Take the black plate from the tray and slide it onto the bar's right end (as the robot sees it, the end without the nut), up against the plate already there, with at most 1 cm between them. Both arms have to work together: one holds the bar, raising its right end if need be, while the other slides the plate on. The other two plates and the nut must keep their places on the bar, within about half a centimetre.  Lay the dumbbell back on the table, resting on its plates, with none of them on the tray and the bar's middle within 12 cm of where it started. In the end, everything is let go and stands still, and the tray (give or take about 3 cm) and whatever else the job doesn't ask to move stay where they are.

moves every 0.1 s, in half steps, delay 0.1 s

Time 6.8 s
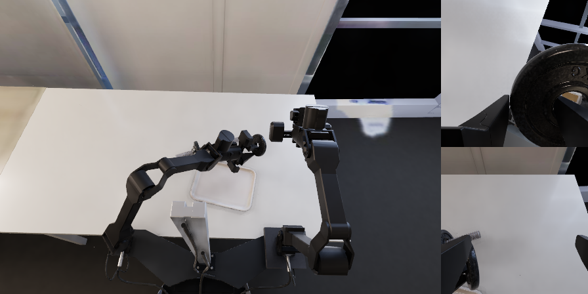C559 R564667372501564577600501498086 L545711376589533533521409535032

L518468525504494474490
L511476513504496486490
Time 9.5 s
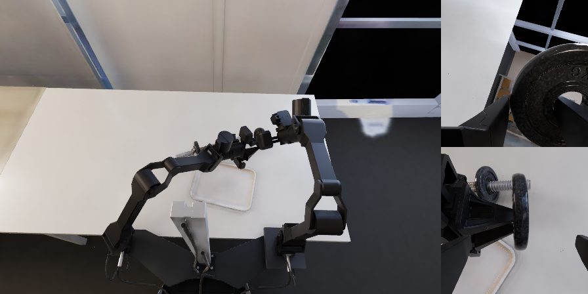C559 R549690373467585541592519535073 L547707380590522536509406534032

R494514510500498500474
R492514509500498500482
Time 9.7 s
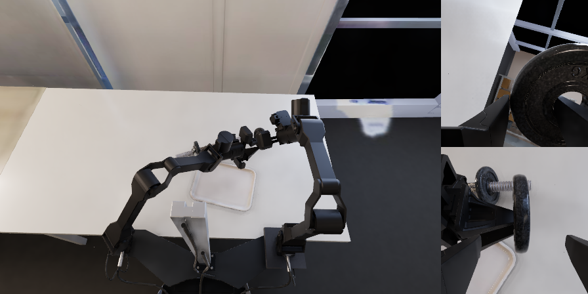C559 R548691374467585541591519536064 L547707380590522536509406534032

R495512509500498500487
R495512509500496500508
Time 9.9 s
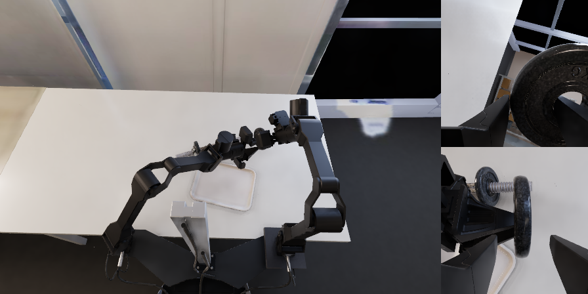C559 R547692375466585541591519537052 L547707380590522536509406534032

R497508505
R495508504500498500487
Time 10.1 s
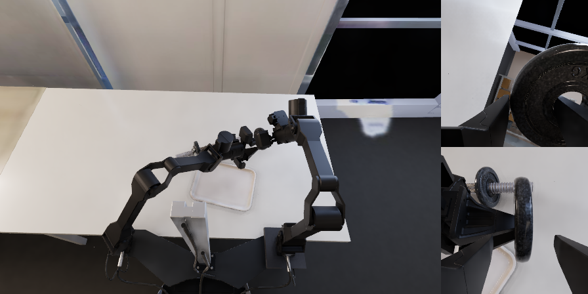C559 R547693376466585541591519537050 L547707380590522536509406534032

R497508505500500500486
R497510505500500500495
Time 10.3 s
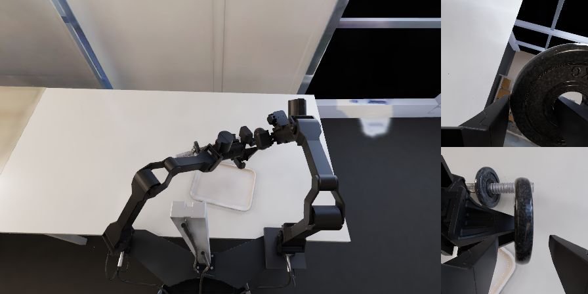C559 R547694376466585541591519538030 L547707380590522536509406534032

R497508505500500500506
R497508505
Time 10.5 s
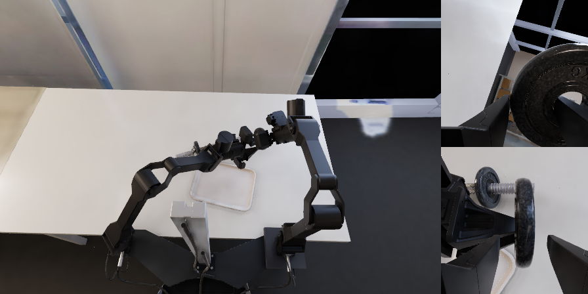C559 R546694377466585541591519538035 L547707380590522536509406534032

R496506502
R498508503501498498492
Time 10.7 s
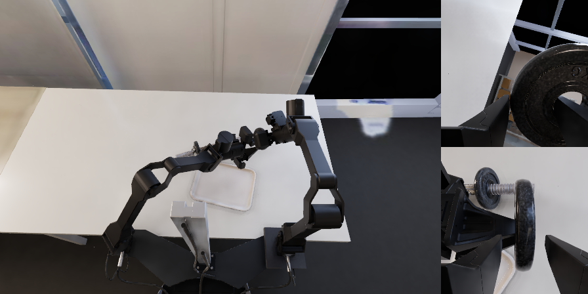C559 R546695377466585541591519538033 L547707380590522536509406534032

R497510505498498499492
R497510505
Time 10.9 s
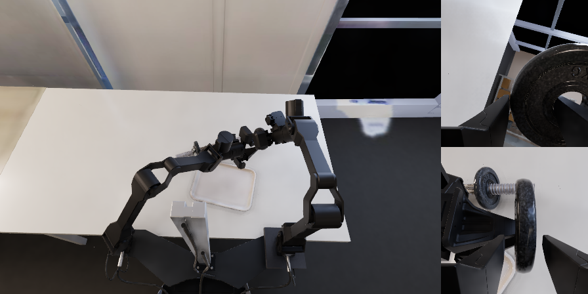C559 R546696377466585540591519538023 L547707380590522536509406534032

R497508505500500500505
R498508503
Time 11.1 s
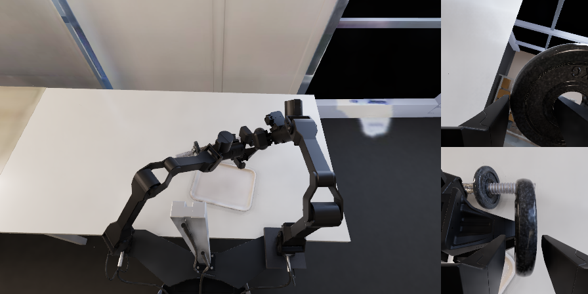C559 R545697378466585540590518538027 L547707380590522536509406534032

R499506502
R499504502500500500490
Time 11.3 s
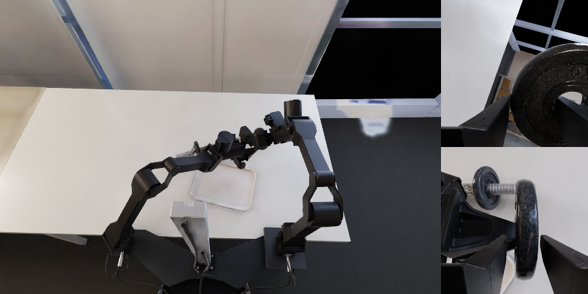C559 R545697378466585540590518538027 L547707380590522536509406534032

R498506503500502500490
R498504503500502500487
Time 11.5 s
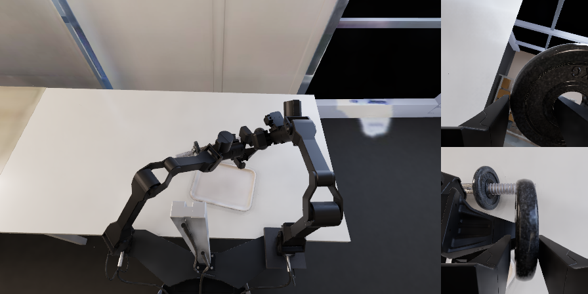C559 R545698378466585541591518538014 L547707380590522537509406534032

R499502502500500500492
R500502500500500500487
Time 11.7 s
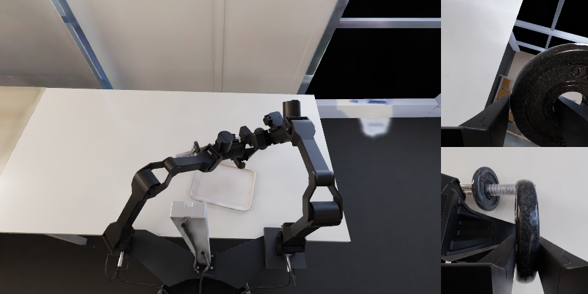C559 R545698378466585541591519538011 L547707380590522537509406534032

R502502501500500500488
R502502501500500500489
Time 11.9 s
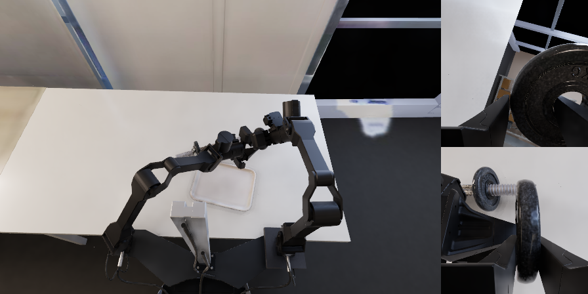C559 R545698378466585541591519538011 L547707380590522537509406534032

R500500500500500500489
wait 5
L500502500
L499502502500500500514
L497502501500500500507
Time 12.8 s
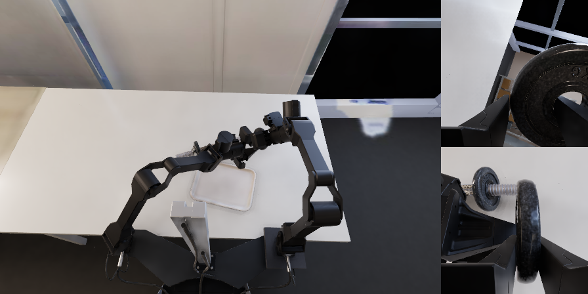C559 R545698378466585540591519538011 L547707380591521537509406533038

L491502495500500500514
L481502493
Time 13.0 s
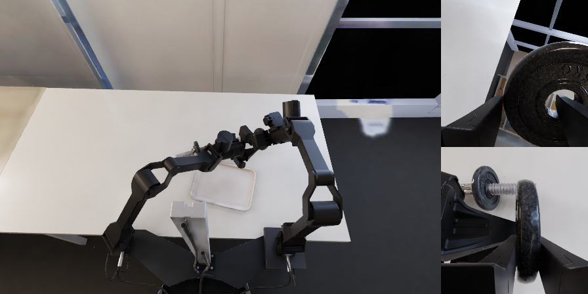C559 R545698378466585540591519537011 L546706379591521537508406533045

L474500493497498501500
L471502494493498503500
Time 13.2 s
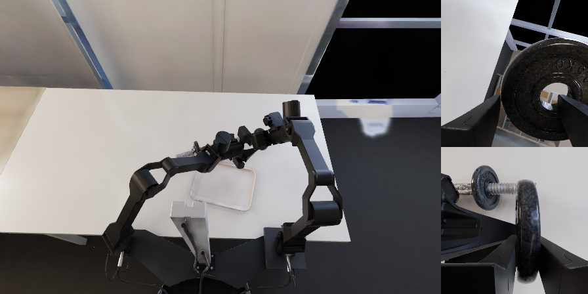C559 R545699378466585540591519537011 L543703379591519537507406532046

L473506495493498503500
L457494504486488508500
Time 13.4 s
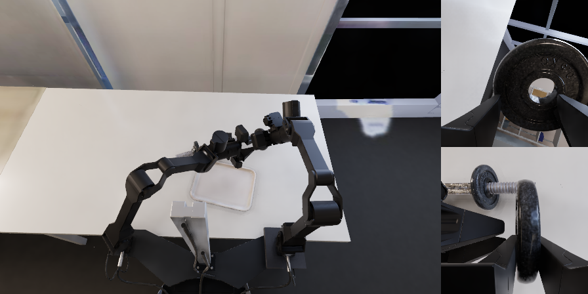C559 R545699378466585540591519537011 L542703378591520537507406533046

L441482513477480511500
L432470519470476514500
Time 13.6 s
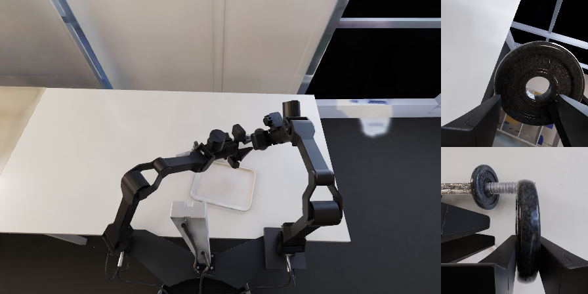C559 R545699378466585540591519537011 L536699379587525541507409540046

L428472522468474513500
L429472520468472513520
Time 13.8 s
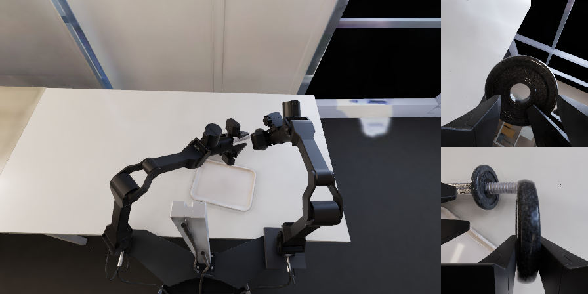C559 R545699378466585540591519537011 L528694382581535547507415552052

L429468520468472513520
L441478516474480512523
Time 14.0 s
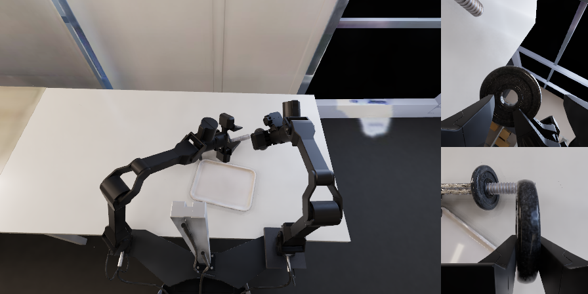C559 R545698378466585540591519537011 L521689385575542551504420560072

L456488511480486509512
L478504505487492506506
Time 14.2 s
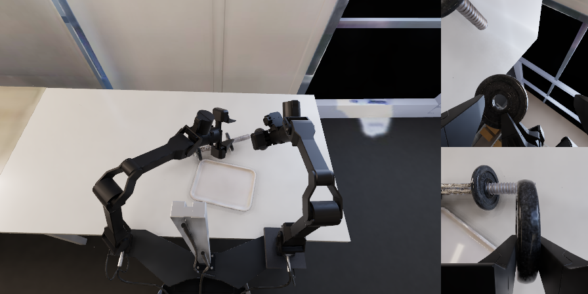C559 R545698378466585540591519537011 L517687386572546551503424564082

L493510500493496503500
L498514499
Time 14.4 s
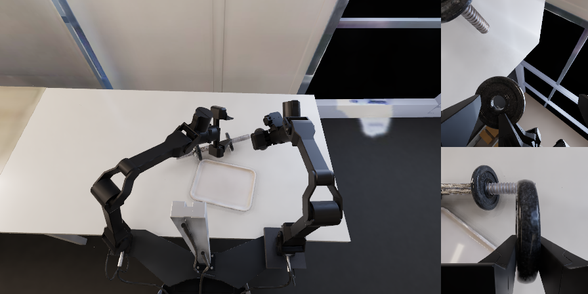C559 R545698378466585540591519537011 L517687386572547551503424565081

L497514501
L498514499
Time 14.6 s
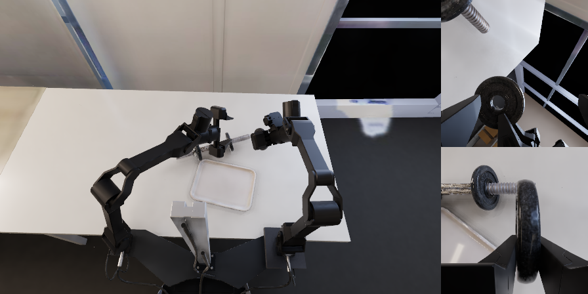C559 R545698378466585540591519537011 L517687386572547551503424565081

L499512502
L500512500
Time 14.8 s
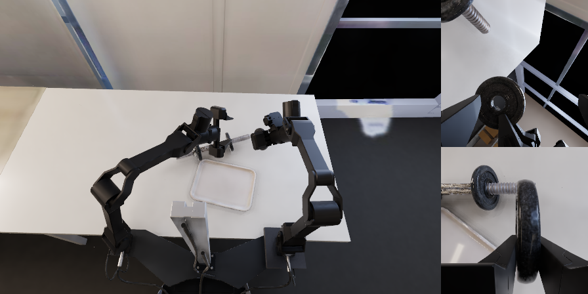C559 R545698378466585540591519537011 L517688386572548551503425566081

L500508500
L500504500
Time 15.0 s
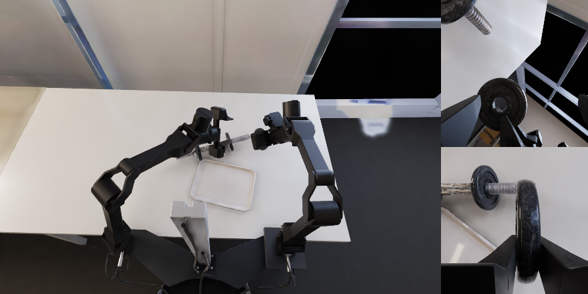C559 R545698378466585540591519537011 L517688386571548551503425566081

hold
hold
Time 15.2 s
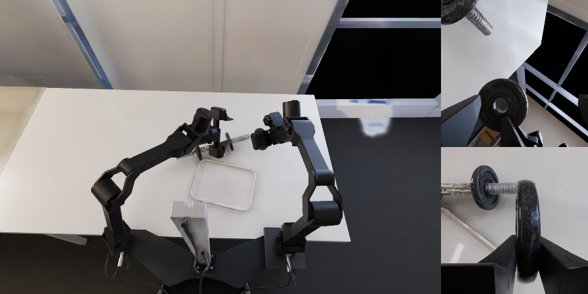C559 R545698378466585540591519537011 L517688386571548551503425566081

hold
L500506500496500502500
L500516507491494504500
L503530514481486507500
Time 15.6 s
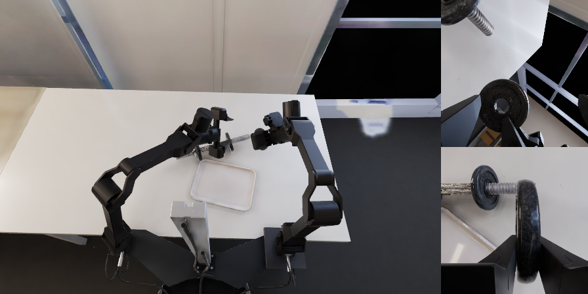C559 R545698378466585540591519537011 L517691387569552551503428569081

L502544520474480512500
L498556518467474515500
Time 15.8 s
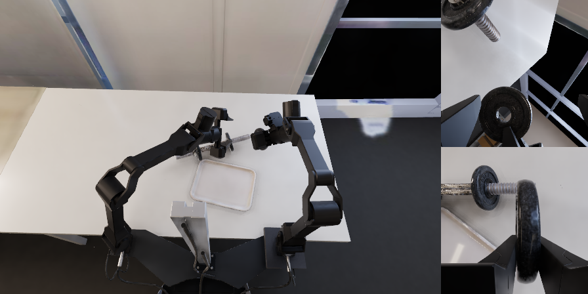C559 R545698378466585540591519537011 L517696389562560550501435576081

L493564519465468519500
L488570516463464522500
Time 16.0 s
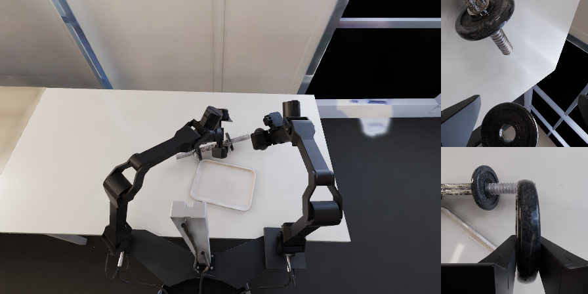C559 R545698378466585540591519537011 L516703391552570549496445583081

L485568509465464523500
L477568503467464524500
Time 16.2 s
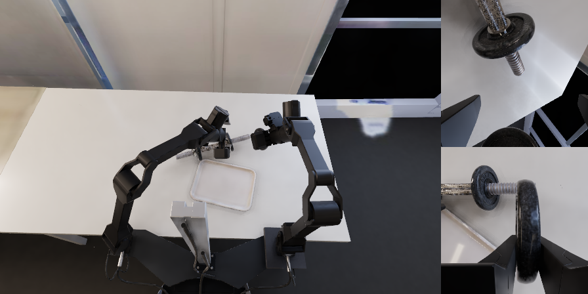C559 R545698378466585540591519537011 L514709392543578546491453588081

L472560499470464526500
L470554496476466528500
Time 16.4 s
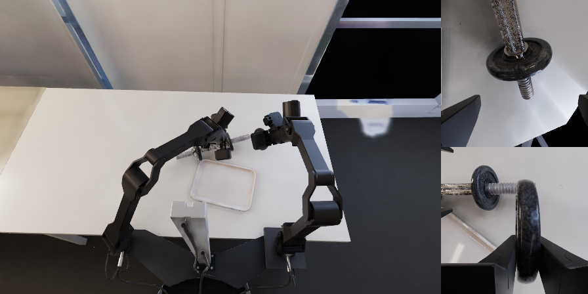C559 R545698378466585540591519537011 L510717392526587541482463591081

L472544492483470525500
L475534492487474520500
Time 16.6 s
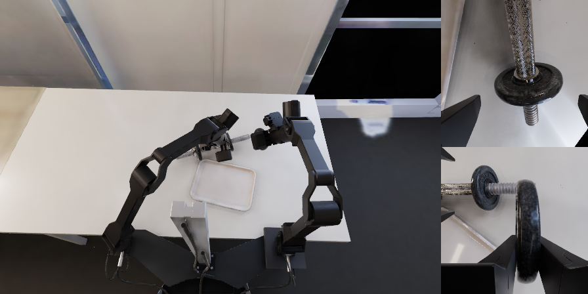C559 R545698378466585540591519537011 L508721391517591539477465591081

L480522495491480515500
L488512497495488509500
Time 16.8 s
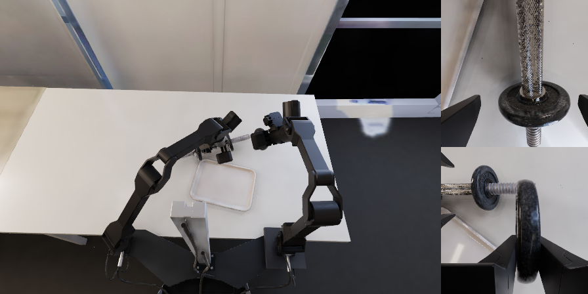C559 R545698378466585540591519537011 L505723390507593536472467590081

L496504500
L500500500
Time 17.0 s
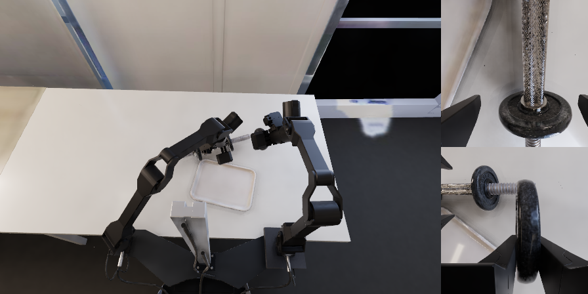C559 R545698378466585540591519537011 L505724390506593536471468590081

hold
hold
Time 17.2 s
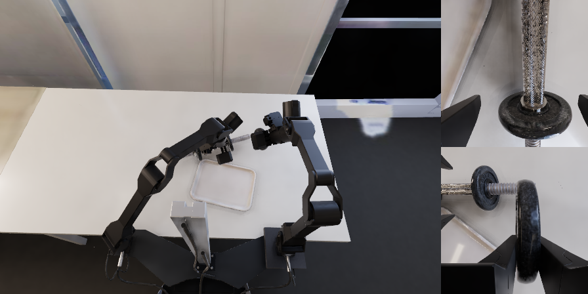C559 R545698378466585540591519537011 L505724390506593536471468590081

hold
hold
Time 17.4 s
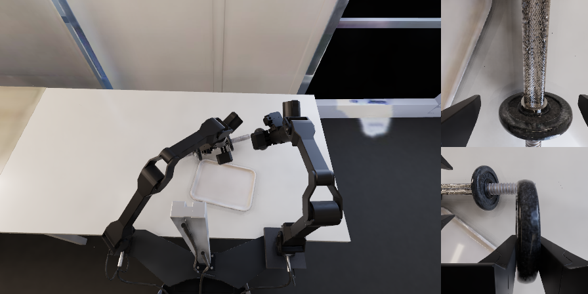C559 R545698379466585541591518537011 L505724390506593536471467590078

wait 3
R501506505502500497490 L502504504502500501494
R503510511501500494490 L502510508503498502494
R502518515502502492490 L503516514506498501488
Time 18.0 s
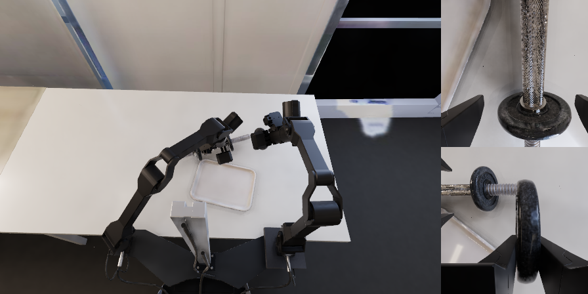C559 R545699379468585541591517537011 L505725391505593537471466590074

R502522520504504490490 L504518516506498501489
R503518518504504493490 L502518513505498503500
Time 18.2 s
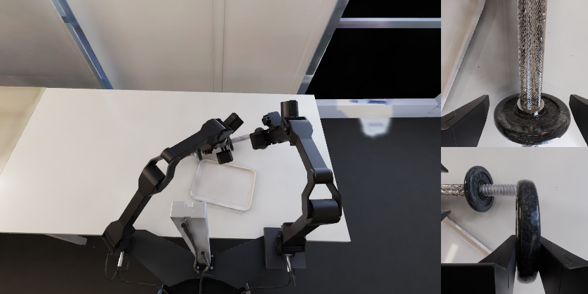C559 R545701381471586543592513537011 L505726393505592539470464588060

R503518518503502495490 L502516513503498502492
R503520518504502493490 L502516515504498500488
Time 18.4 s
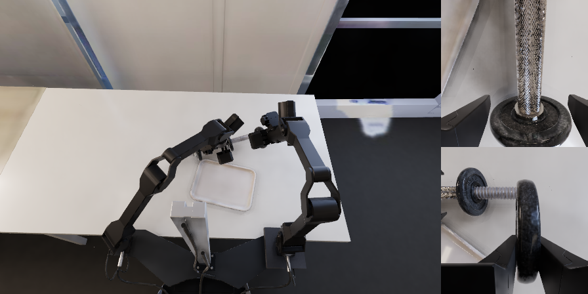C559 R546703384473585544593510537011 L506728394504591540470462588052

R502518515502502492490 L503514511
R500518516502502492490 L501516510502498501494
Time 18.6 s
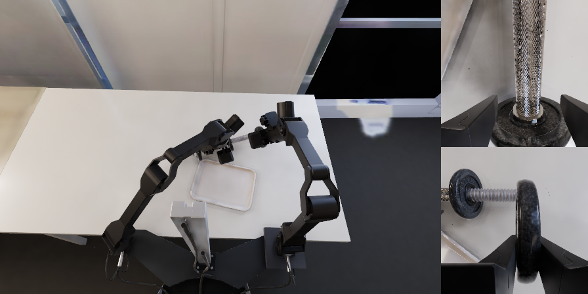C559 R546705385475586545593508536011 L506729395504591541470461587053

R502518520504504490490 L501520510502498501493
R503516518504502493490 L499518509
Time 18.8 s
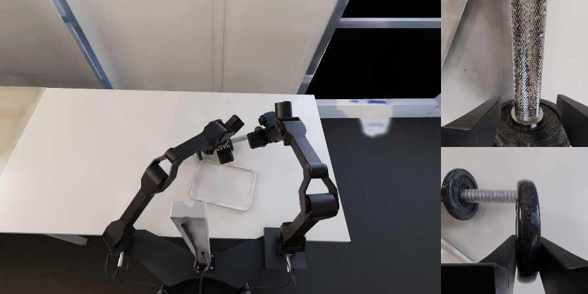C559 R546707387479586547593504535011 L506732396503591542470461587046

R504518516504502493490 L500516507500500500494
R503520518502502492490 L499518509499500502493
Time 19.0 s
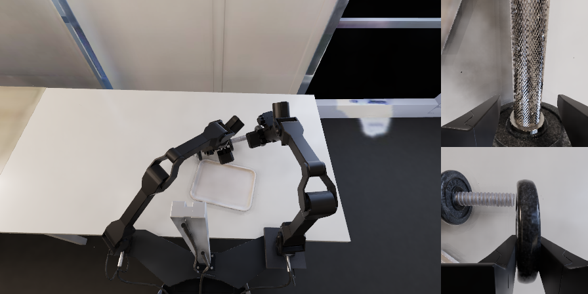C559 R546708388480585548594503535011 L506733397503591542469461587040

R501518517502502492490 L500516507
R503516518504504493490 L502510504500502500491
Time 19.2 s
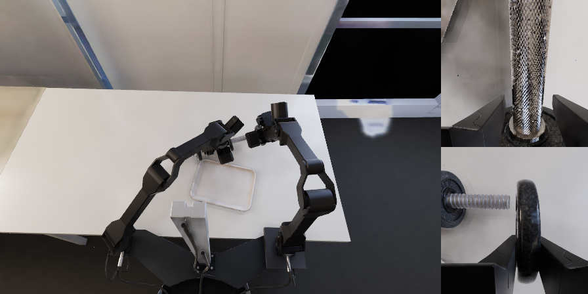C559 R546710390483586549594499534011 L506735397502591542469461587041

R502518520505504491490 L502508504500502500489
R502518515502502492490 L501506503
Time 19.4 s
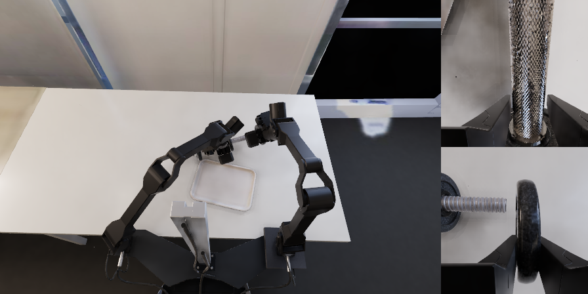C559 R546712393486585551594495533011 L506735398503591542470461587030

R500518516503502495490 L499504502500500500483
R498520518 L502502501500500500482
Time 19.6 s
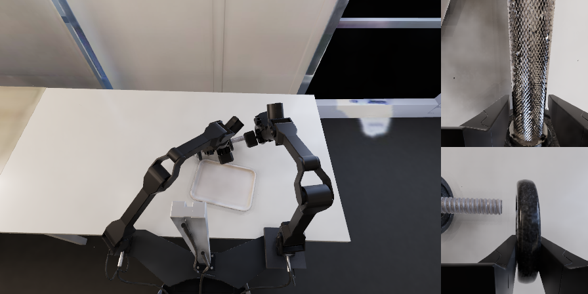C559 R546713394487585551594494533011 L506736398503591542470461587023

R499514513 L499502502500500500491
R498514511 L501500503501500498484
